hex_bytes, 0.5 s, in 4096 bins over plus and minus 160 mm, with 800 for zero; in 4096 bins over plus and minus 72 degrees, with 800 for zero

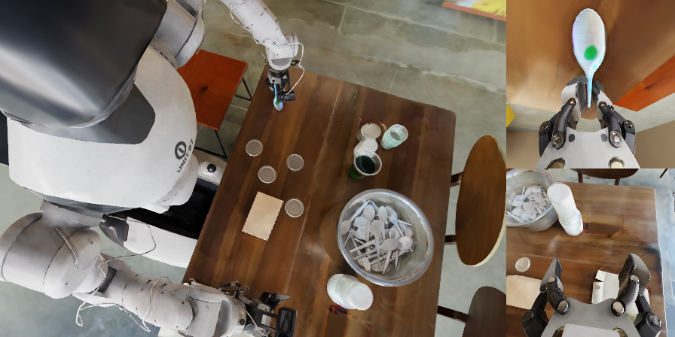R 83 778 -154, 80 57 -17, -20 0 -98, 108. L 96 984 668, 0 100 -3, -99 0 -15, 8. Camera 999, 0 95 31, 100 0 0

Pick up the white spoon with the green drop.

7A17137CA8538217F71EB95381956979F8BB723FFF
